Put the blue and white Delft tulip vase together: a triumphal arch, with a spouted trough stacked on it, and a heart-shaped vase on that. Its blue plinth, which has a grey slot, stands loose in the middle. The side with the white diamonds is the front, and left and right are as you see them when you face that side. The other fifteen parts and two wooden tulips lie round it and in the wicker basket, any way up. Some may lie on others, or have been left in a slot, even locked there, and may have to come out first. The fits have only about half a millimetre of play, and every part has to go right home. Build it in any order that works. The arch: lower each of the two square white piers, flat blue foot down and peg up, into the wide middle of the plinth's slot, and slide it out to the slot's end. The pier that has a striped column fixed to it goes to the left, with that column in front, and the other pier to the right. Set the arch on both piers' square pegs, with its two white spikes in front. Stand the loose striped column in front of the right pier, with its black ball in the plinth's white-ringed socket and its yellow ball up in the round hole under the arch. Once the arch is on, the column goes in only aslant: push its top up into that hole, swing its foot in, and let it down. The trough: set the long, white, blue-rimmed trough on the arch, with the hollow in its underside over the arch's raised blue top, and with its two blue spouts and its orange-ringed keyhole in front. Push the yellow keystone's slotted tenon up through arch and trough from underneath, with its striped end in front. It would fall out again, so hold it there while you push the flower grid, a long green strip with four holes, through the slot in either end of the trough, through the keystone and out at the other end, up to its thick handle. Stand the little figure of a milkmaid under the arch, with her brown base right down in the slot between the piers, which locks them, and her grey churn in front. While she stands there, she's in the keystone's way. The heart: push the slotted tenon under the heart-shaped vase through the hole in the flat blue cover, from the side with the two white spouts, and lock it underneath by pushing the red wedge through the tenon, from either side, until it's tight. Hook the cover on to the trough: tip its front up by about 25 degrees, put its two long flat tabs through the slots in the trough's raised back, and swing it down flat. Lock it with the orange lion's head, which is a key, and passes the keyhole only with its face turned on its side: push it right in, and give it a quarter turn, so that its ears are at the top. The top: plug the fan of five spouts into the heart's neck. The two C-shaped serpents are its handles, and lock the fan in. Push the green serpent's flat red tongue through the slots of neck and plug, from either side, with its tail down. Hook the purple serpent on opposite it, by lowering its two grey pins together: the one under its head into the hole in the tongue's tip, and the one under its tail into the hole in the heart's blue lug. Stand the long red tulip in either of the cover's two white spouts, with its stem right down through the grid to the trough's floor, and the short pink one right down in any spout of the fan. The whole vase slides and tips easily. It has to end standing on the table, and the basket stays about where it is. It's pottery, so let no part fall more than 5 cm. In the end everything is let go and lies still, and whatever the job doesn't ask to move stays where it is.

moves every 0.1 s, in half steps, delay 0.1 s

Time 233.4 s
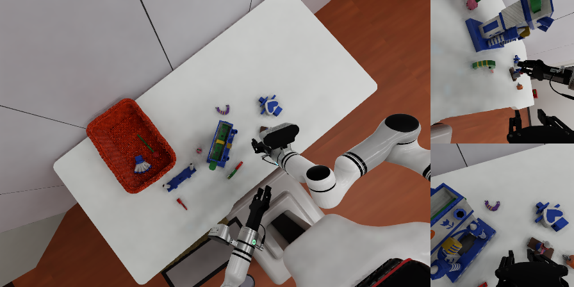C585 R538691269479589540593506536030e601620262 L542684226540540583535410527039e524631110

R514504490499534496500
R516506491501532496500
R516504491503532496500
R516504491503530496500e462490485
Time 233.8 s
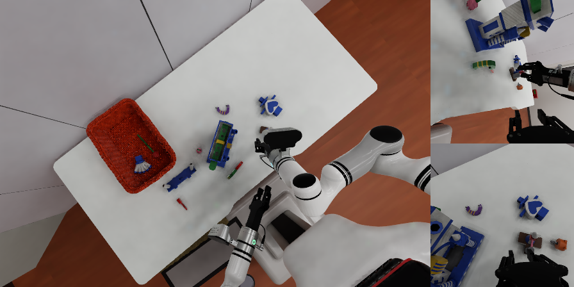C585 R543692268492589545599503510030e595622256 L542684226540540583535410527039e524631110

R512504490503526496500e463484491
R509500497505518497500
R509500496505520497500
R511502494503522496500
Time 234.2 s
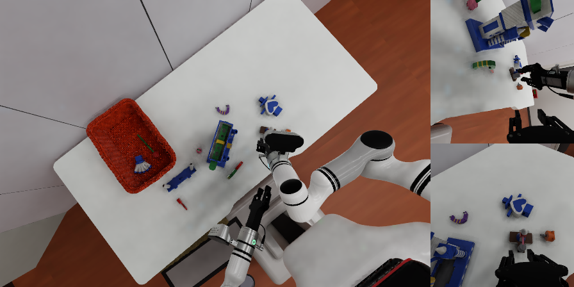C585 R546693267503588547600501491030e589620253 L542684226540540583535410527039e524631110

R510504492502520498500e472482497
R503502494502510498500e481482505
R497496504
R498498502
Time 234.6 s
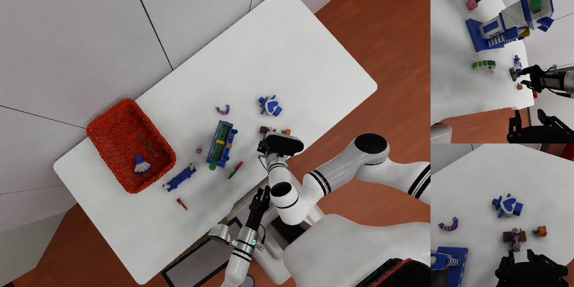C585 R548693266510587548598500479030e585619252 L542684226540540583535410527039e524631110

hold
hold
R499512506
R500522512
R504524513
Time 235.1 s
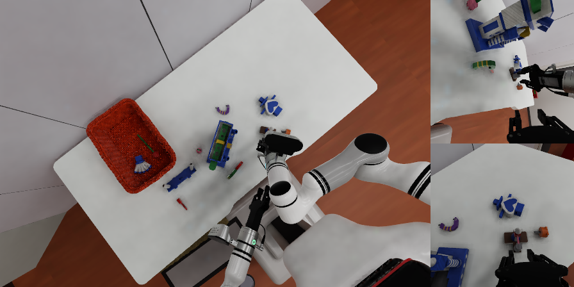C585 R547695267510587548598500480030e585618252 L542684226540540583535410527039e524631110

R504520511e501488516
R503512509e496482520
R498508510
R501510508
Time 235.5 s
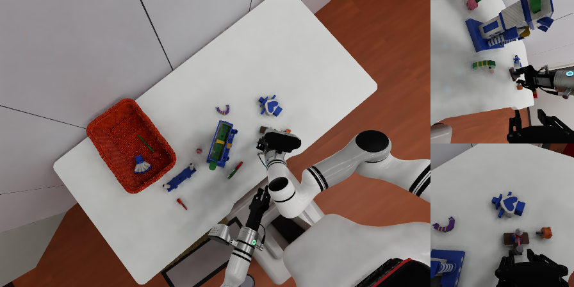C585 R548698269510587548598500480030e585617254 L542684226540540583535410527039e524631110

R501512508
R503514509e500488512
R501510506e497484516
R497502506
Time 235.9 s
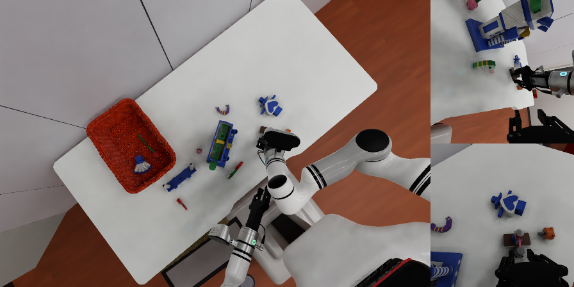C585 R548701270510587548598500480030e585616254 L542684226540540583535410527039e524631110

R499500504
hold
hold
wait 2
R500500500498500502470
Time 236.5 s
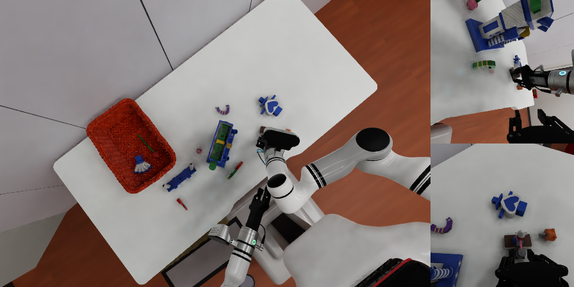C585 R548701271510587548598500480030e584615255 L542684226540540583535410527039e524631110

R500500500498500502470
R500500502500500500483
R498500500500500500486
R498500500500500500486
